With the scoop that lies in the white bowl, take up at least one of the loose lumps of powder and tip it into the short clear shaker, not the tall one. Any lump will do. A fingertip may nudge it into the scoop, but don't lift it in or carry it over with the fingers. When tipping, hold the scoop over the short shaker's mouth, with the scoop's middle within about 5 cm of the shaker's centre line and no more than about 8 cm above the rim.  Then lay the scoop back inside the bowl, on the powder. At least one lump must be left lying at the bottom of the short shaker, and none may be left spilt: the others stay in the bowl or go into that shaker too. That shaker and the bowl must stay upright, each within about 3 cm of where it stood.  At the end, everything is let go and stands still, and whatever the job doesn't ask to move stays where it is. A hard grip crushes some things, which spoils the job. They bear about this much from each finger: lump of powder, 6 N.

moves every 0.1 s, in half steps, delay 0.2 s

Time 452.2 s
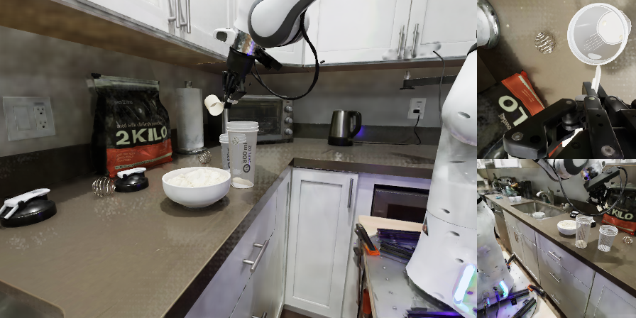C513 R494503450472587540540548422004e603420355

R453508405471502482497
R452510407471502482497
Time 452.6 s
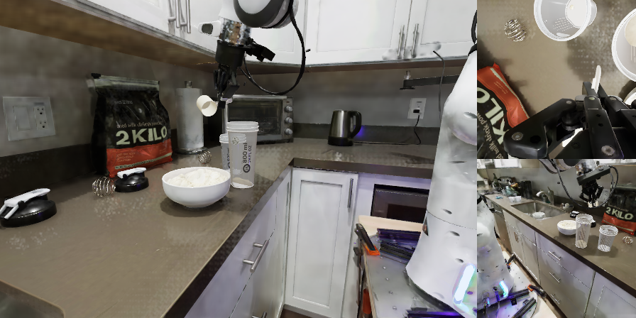C513 R490503436480593530542536417004e602420354

R466536414474502481497
R473548418474502481497
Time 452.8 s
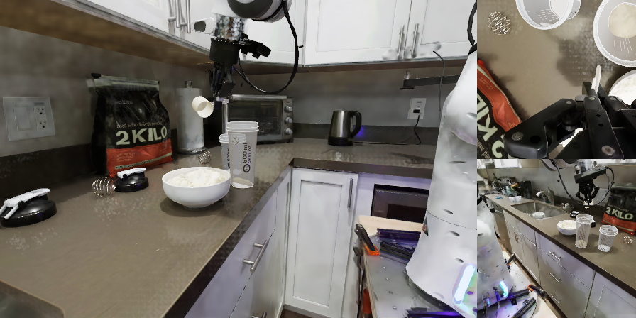C513 R488504429484595525543530415004e601420355

R480556419474502481497
R485556431475502482497
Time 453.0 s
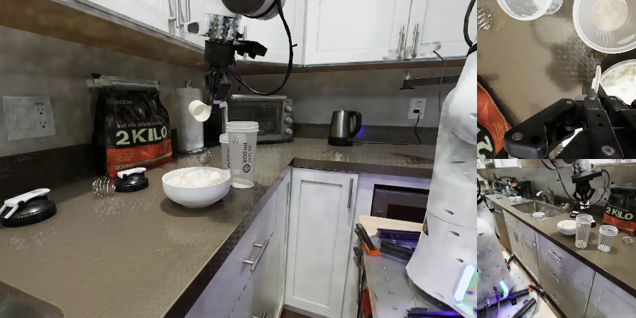C513 R487506423488597521544524413004e599420355

R488562433477502483497
R493568433477502483497
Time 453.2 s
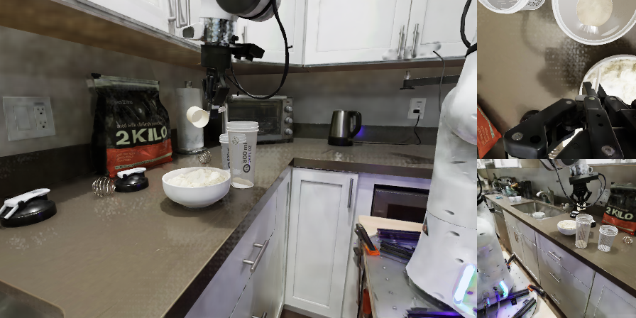C513 R487510418492598516544518412004e597420356

R493560440480502487497
R496572444481502488497
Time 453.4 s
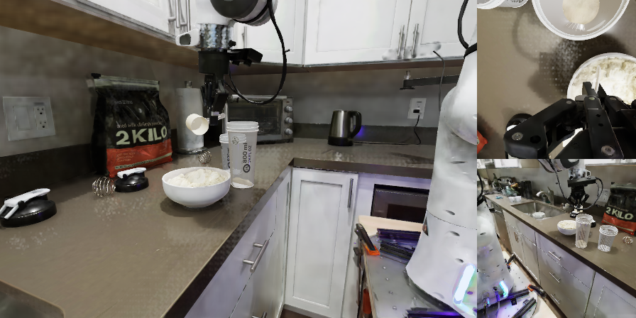C513 R487514414496599512545513411004e596420357

R498576449483502489497
R497564458486500493497
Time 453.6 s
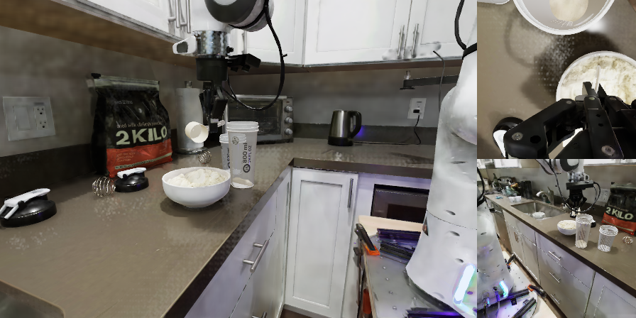C513 R487519411499600509545508411004e594421358

R494562469489500494497
R489558478492500498497
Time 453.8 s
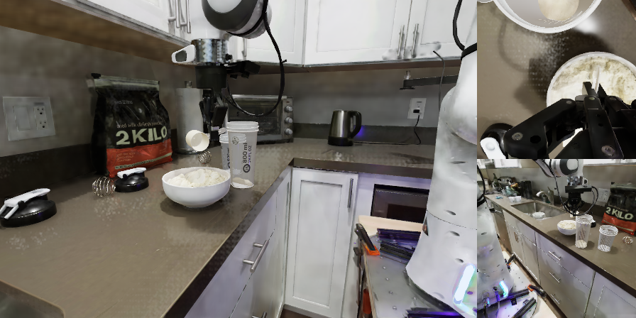C513 R488524408502600506544505411004e592421359

R487554482493500501497
R486546484493502501497
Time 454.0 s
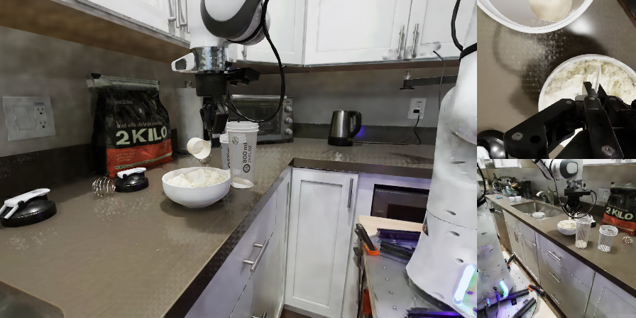C513 R489527406503600505545503411004e591421360

R483540484495502502497
R483534484
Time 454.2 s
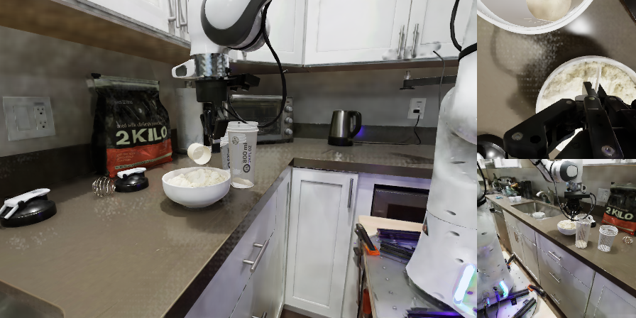C513 R489531406503600504545502411004e590421360

R483532484
R485530485
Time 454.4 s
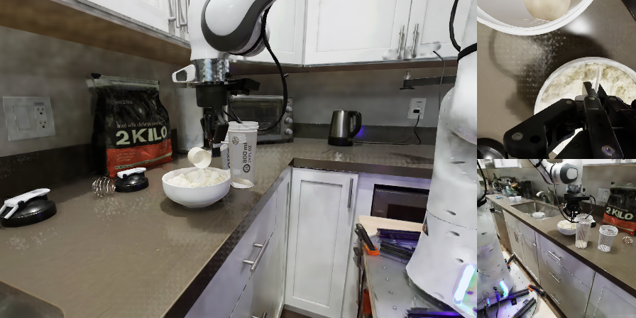C513 R489533406503600504544502410004e589422361

R485530485
R486530488
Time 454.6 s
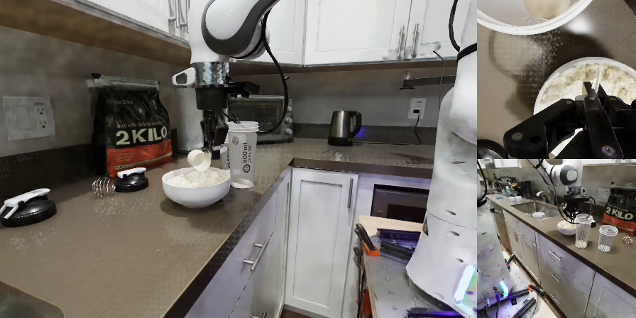C513 R489535406503600504544502410004e588422361

R486530488
R486524488
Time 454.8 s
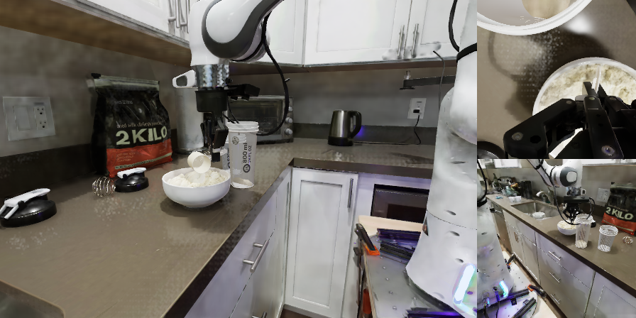C513 R488536406503600504544502410004e588422361

R486518488
R486514488
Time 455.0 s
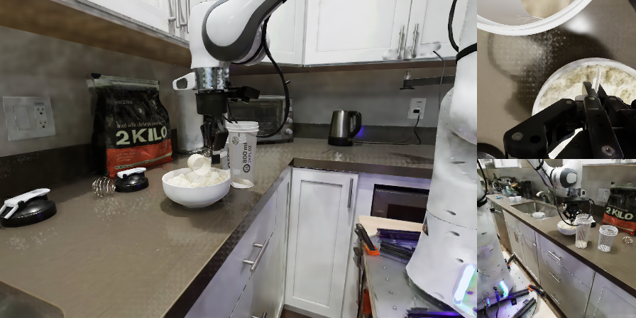C513 R488537406503600503544502410004e587422362

R486510488
R488510489
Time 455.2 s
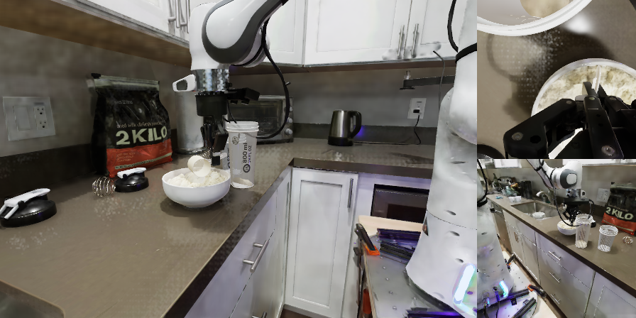C513 R488538406503600503544502410004e587422362

R489508492
R490506493
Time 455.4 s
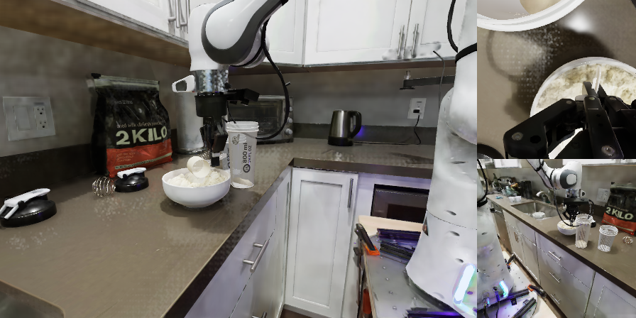C513 R488538405503600503544502410004e587422362

R489506494
R489506494
R489506494
R489506494
R489506494
R489506494
R491504495
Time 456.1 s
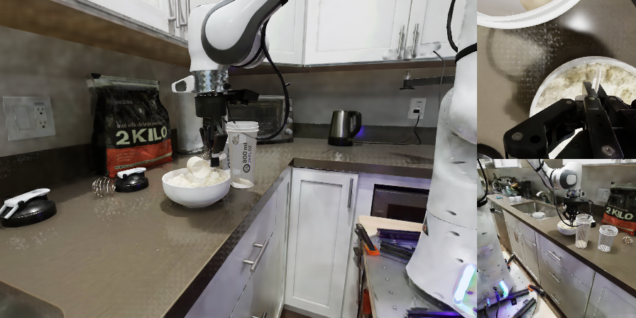C513 R488539405503600503544501410004e586422362

R494500499
R496498503
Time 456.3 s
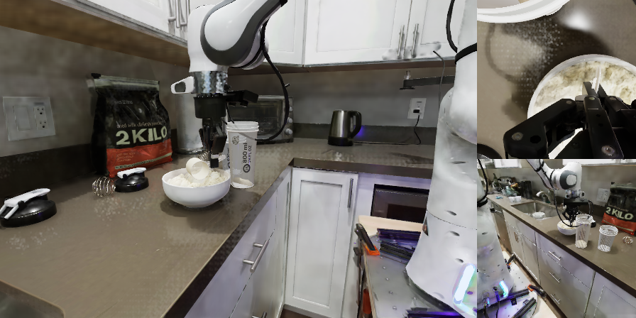C513 R487539404503600502544501410004e586422362

R498496504
R498496504
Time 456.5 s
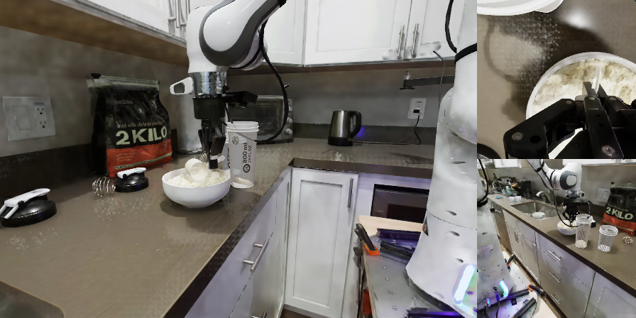C513 R487540404503600502544501410004e586422363

R498496504
hold
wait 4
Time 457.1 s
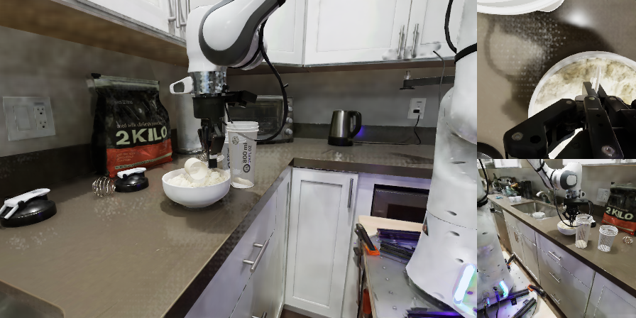C513 R487539404502600502544501410004e586422363

hold
hold
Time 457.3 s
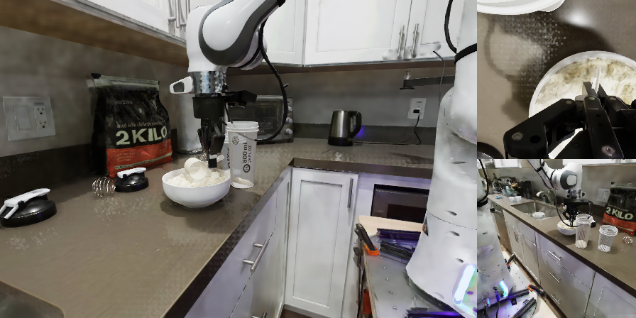C513 R486539404502600502544501410004e585422363

R503510499
R503518499
R503526499
R503528499
R502526501
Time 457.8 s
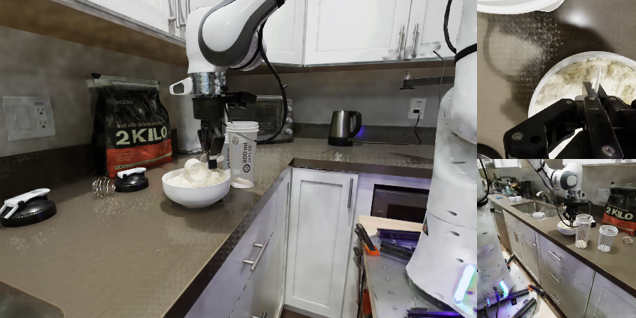C513 R487540404503600502544500410004e585423363

R502524501
R502524501
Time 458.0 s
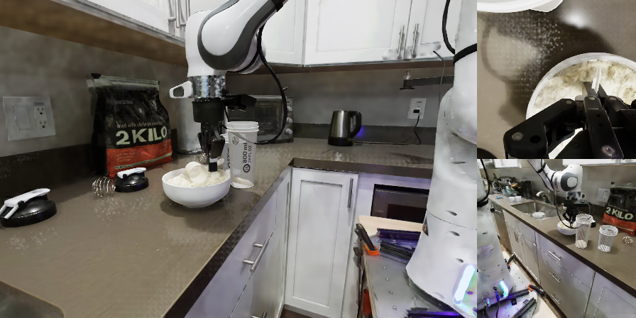C513 R487542404504600501544499410004e584423364

R504524500
R504518500
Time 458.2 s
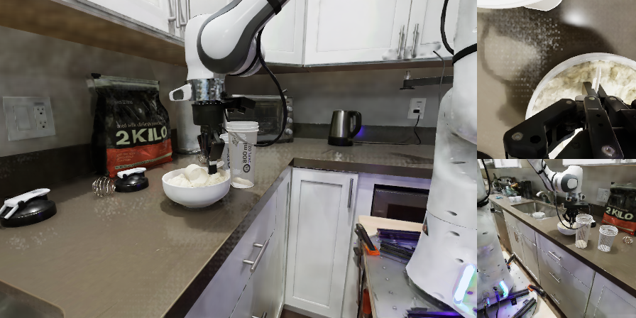C513 R486544404504600501544499410004e583423364

R506514501
R506508501
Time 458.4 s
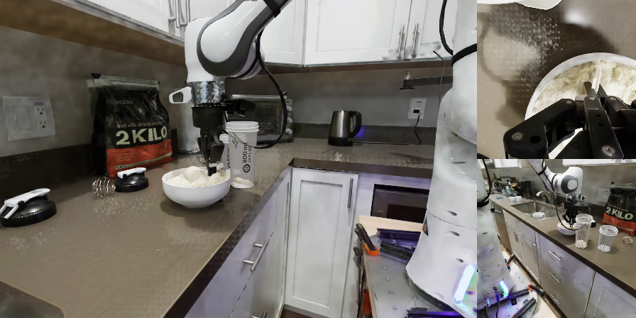C513 R486545404504600500544499410004e582424365

R506504501
R506504501
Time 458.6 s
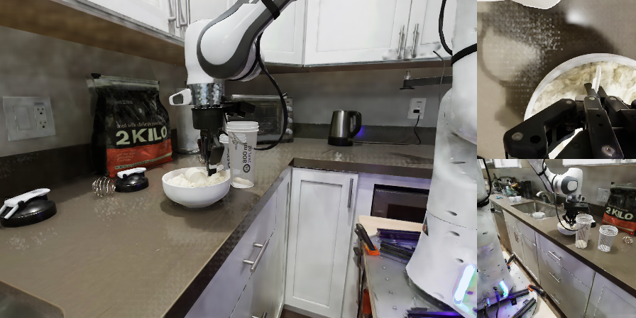C513 R486546404504600500544499410004e582424365

R506504501
R506504501
R506504501
R506504501
R506502501
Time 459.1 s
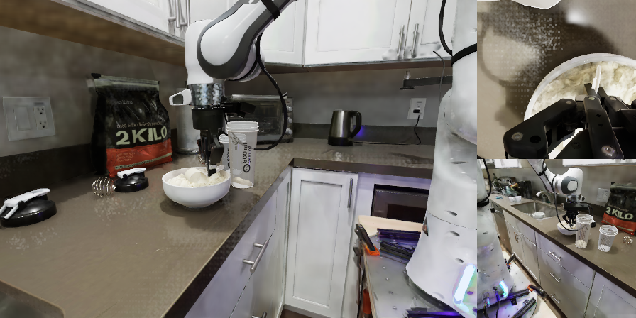C513 R486546404504600500544499410004e582424365

R506500501
R505496503
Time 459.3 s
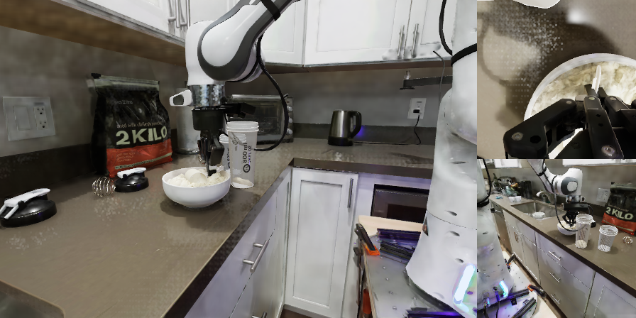C513 R486547404503600501544499410004e582424365

R505494503
R505494503
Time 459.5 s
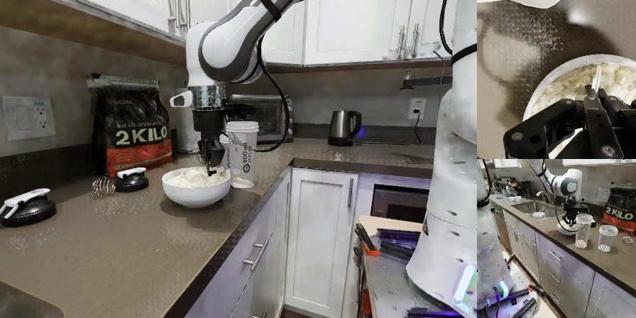C513 R486547404503600501544499410004e582424365

R505494503
R505494503503498499524
R505494503503498499524
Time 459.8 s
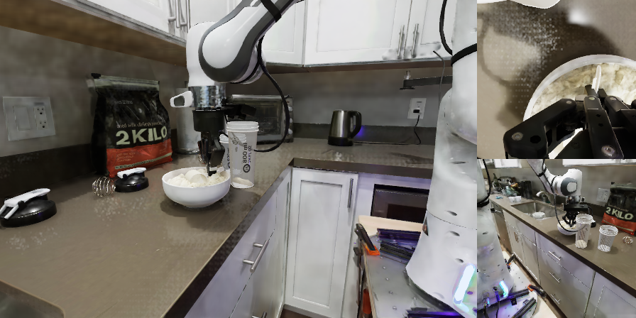C513 R486547404503600501544499410004e582424365

R504474500503500499522
R504452500501500498513
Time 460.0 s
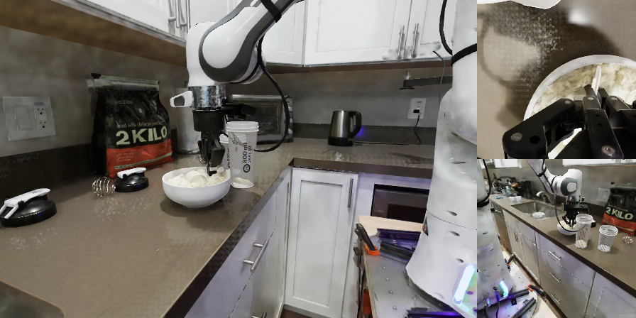C513 R486547404503600501544500410010e582424365

R504430500501500498506
R508414498
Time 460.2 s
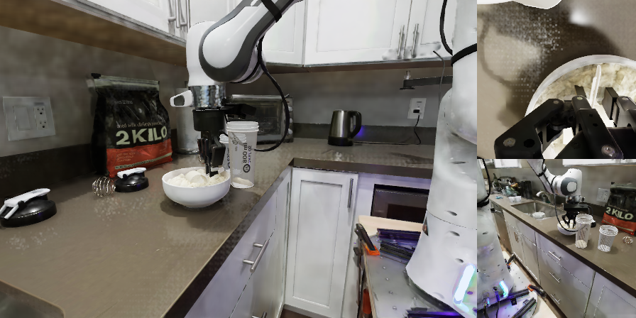C513 R486546404502600501544500410025e582424365

R514400494499500497516
R522394489499500497515
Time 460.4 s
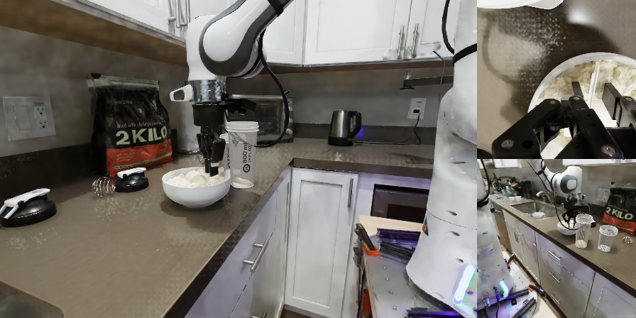C513 R486542405502600502544501410028e584423364

R532390483496500498540
R541388479496498498531
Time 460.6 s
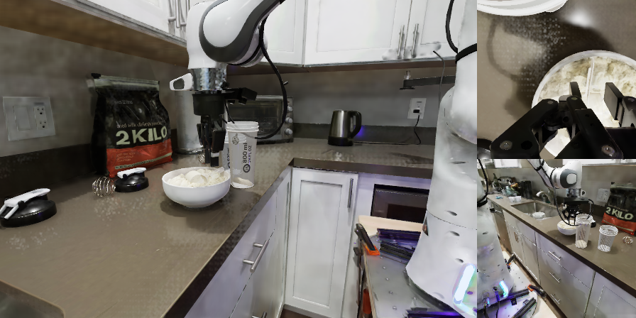C513 R487536405502600503544502410036e587422362

R542398477495498497540
R540408476495496497539
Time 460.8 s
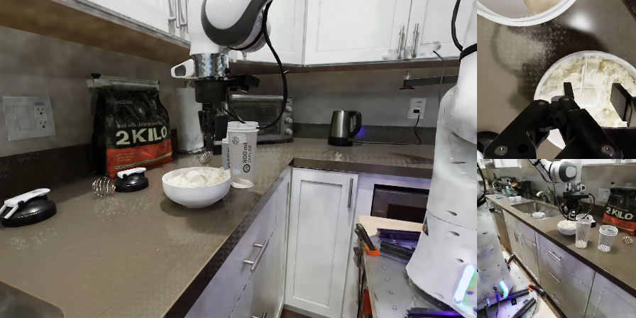C513 R488528404502600504543503410047e591421359

R528438481495496497531
R517464484493496496522
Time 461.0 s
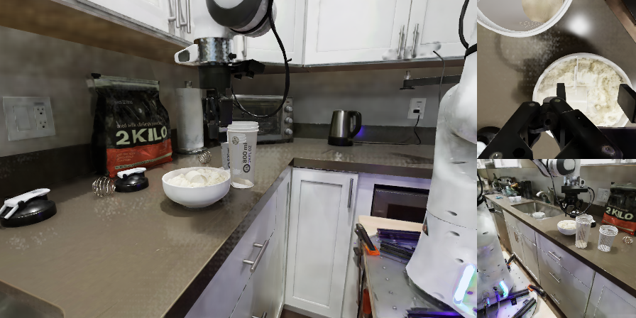C513 R491521403502600504543503410062e596420356

R508486489493496496514
R503496490493496496505
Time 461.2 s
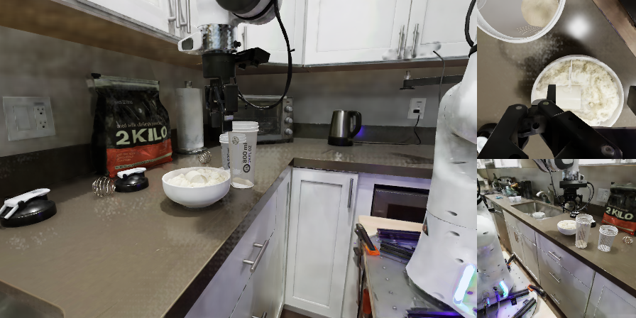C513 R493516403502600505542504410079e599420354

R502498492492496498500
R502498492492496498500
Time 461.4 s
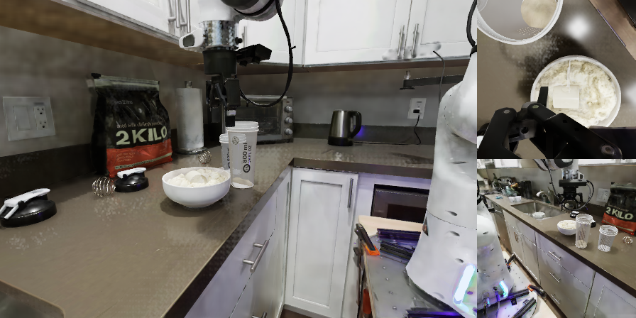C513 R494515402502600505542504410088e600420354

R502498492493494496500
R503498490493494496500
R501498489493494496500
R501498489493494496500
R502498492493494496500
R502498492493496496500
R502498492493496496500
R502498492493496496500
R502498492493496496500
R502498492493496496500
R499498493495496497500
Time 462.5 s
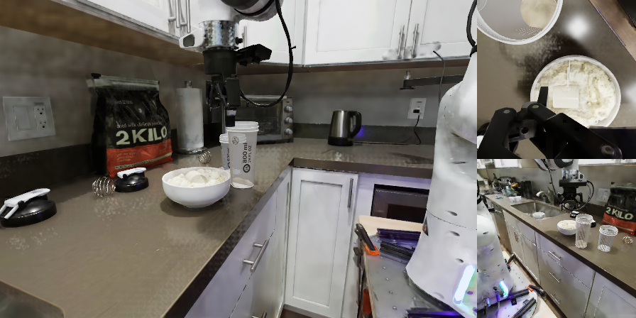C513 R494515402502600504542503410088e600420354

R497496496
R496498500
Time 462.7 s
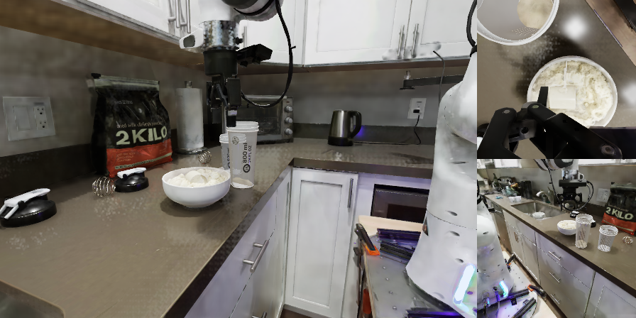C513 R494515401503600503543502410088e600420354

R495498502
R495500502
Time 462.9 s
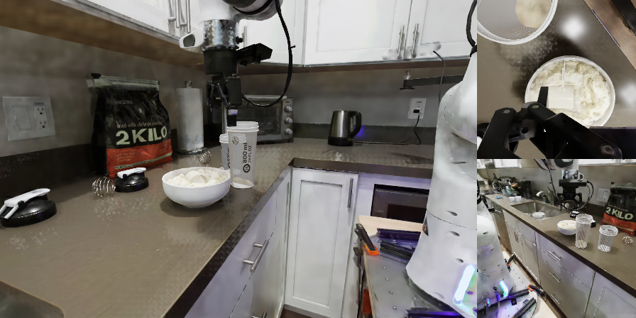C513 R494515401503600503544501410088e600420354

R495500502
R495500502
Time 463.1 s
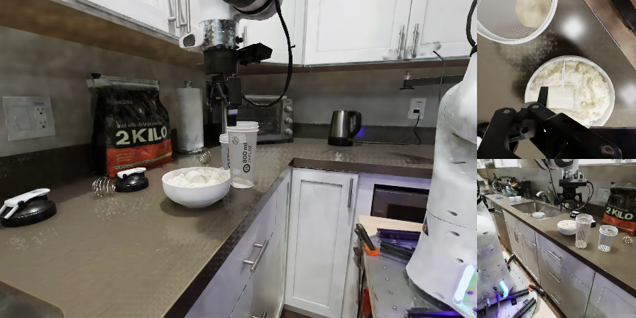C513 R494515401503600502544501410088e600420354

R495500502
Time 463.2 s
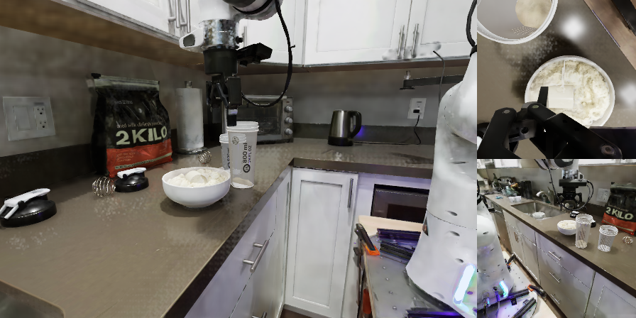C513 R494515401503600502544501410088e600420354

done
